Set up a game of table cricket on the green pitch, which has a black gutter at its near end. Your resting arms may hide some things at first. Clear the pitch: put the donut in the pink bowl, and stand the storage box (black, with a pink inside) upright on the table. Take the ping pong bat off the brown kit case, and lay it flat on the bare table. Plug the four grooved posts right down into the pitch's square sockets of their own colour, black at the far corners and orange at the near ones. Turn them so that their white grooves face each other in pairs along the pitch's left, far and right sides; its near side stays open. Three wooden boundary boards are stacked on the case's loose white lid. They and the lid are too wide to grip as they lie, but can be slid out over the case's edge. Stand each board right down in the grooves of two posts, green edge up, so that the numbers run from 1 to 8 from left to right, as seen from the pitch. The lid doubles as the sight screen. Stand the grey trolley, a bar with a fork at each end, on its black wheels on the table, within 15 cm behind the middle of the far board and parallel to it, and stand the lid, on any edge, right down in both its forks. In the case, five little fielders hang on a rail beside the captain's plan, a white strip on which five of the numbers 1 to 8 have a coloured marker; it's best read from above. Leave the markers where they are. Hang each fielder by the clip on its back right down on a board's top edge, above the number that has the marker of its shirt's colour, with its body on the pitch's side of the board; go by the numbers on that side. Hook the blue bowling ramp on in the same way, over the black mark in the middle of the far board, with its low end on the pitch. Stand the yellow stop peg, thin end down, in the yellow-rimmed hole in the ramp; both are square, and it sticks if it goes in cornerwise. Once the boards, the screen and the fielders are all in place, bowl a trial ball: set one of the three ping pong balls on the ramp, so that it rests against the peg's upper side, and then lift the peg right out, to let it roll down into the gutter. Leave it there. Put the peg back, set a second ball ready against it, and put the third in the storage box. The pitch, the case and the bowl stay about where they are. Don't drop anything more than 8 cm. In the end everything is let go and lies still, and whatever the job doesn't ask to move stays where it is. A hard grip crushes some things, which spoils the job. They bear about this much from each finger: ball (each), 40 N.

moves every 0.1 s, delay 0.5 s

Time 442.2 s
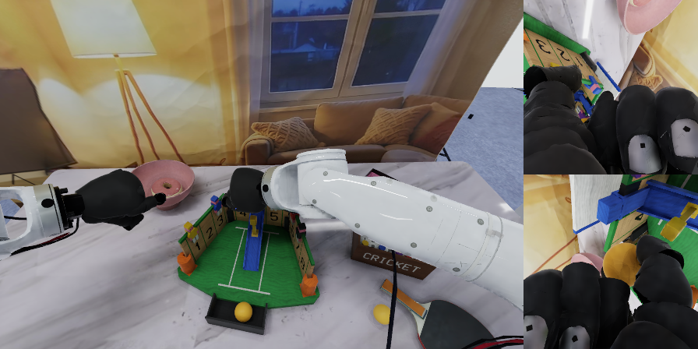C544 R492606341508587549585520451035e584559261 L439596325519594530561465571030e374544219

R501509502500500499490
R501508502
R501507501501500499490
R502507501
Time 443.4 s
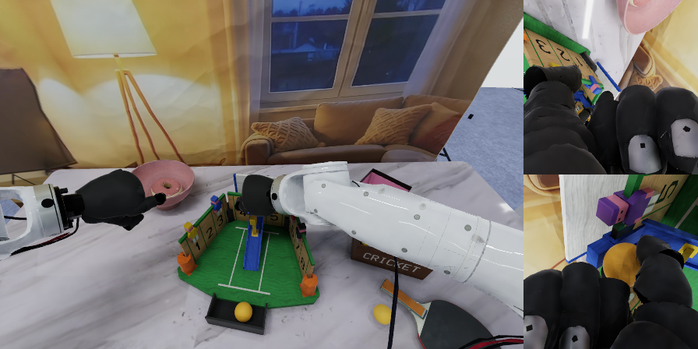C544 R497615345512585551585518450035e583560261 L439596325519594530561465571030e374544219

hold
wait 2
R499508500500499499490
R498514501
R498515500
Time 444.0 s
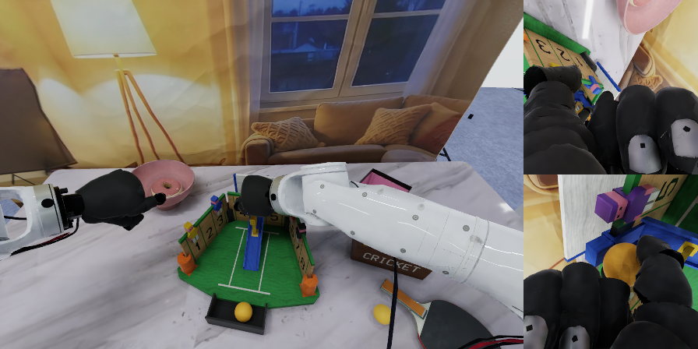C544 R496615345512585551585518450035e583560261 L439596325519594530561465571030e374544219

R499509500
R500507500
R500507500
R500508500
R500508500
R500508500
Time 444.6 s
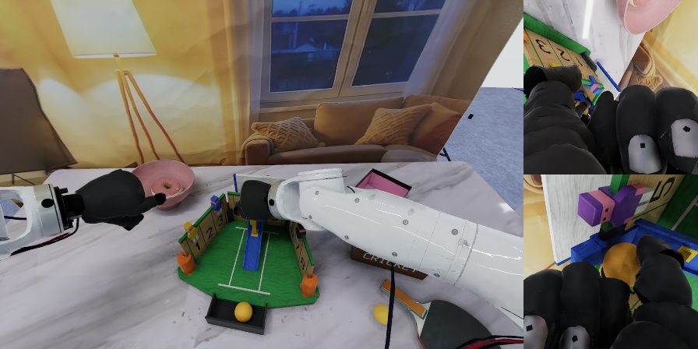C544 R495620345512585551585517451035e581561261 L439596325519594530561465571030e374544219

R500508499
R500505499
R500502500
hold
